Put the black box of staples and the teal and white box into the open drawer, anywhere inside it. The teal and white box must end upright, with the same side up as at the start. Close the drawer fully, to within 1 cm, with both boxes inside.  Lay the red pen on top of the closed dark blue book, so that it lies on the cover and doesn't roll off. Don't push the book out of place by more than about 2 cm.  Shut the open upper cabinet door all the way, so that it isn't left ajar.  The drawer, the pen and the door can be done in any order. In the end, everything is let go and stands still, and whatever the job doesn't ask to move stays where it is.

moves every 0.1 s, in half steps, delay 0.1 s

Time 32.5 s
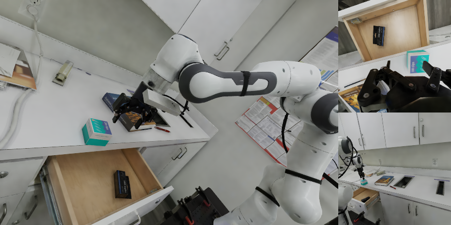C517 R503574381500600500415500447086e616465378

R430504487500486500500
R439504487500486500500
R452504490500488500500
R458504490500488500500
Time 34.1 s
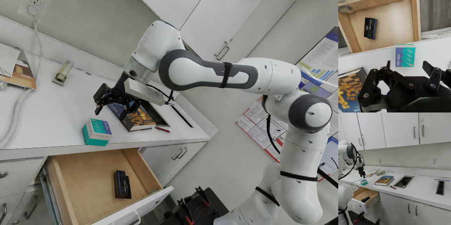C517 R490574380500600499420500441086e605474379

R490502494
R495502497
hold
hold
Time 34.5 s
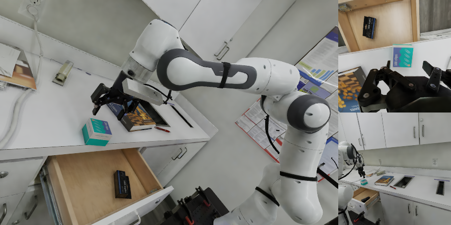C517 R489575379500600500421500439086e604475378

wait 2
R503516503
R503532505500504500500
R505552505
R504564507
R502556508501506502500
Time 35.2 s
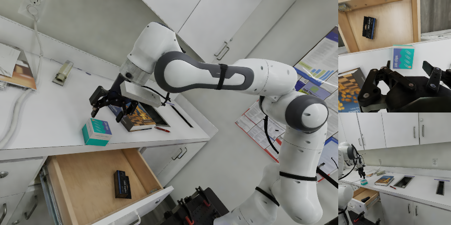C517 R489579379501600499421500439086e603477379

R504550507501506504500
R504542507501506504500
R505538505501506504500
R505532505
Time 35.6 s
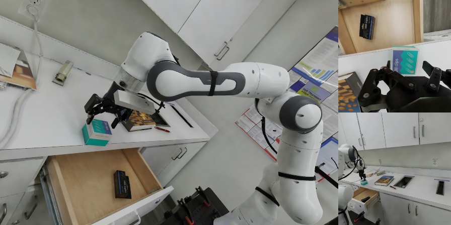C517 R488586379501600499421500439086e601479379

R505528505
R506526507503504503500
R506524507503504503500
R505524505503504503500
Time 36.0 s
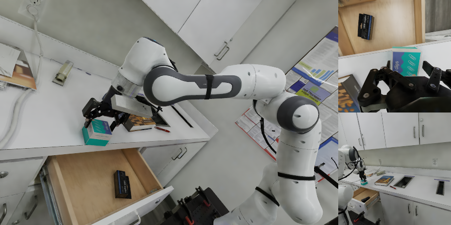C517 R488590379501600499421500439086e600480379

R505524505502506501500
R505520505502506501500
R505514505503506503500
R503508505503506503500
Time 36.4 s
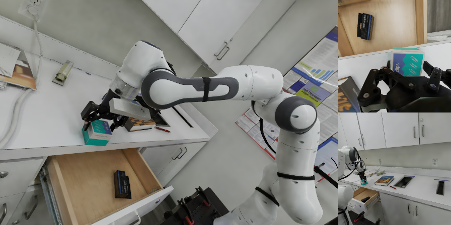C517 R489592379501600499421500439086e599481379

R503504505503506503500
R503504505503506503500
R503504505503506503500
R505504503503506503460
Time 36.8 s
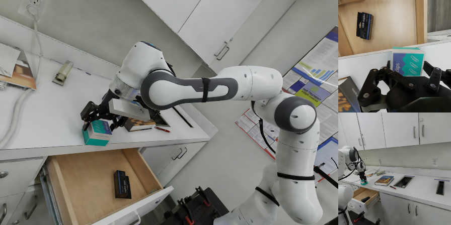C517 R488593380500600499420500440086e599481379

R506500500501504502460
R508498500500502500460
R506494500500500500460
R506494500500500500460
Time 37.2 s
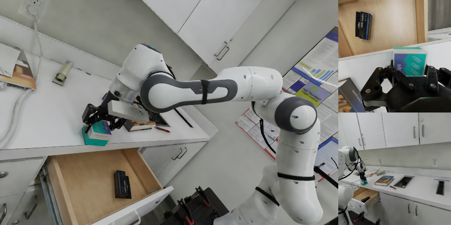C517 R489594380500600500419500441070e599481379

R504494499500500500460
R502494499500500500460
R500494500
R500496500
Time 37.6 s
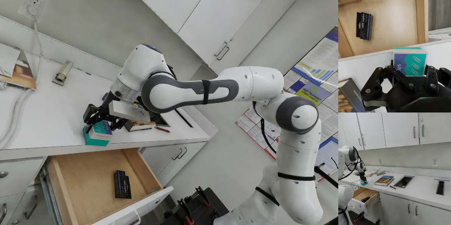C517 R489593380500600500419500441070e600480379

hold
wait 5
R499482498
R501462498
R513440488
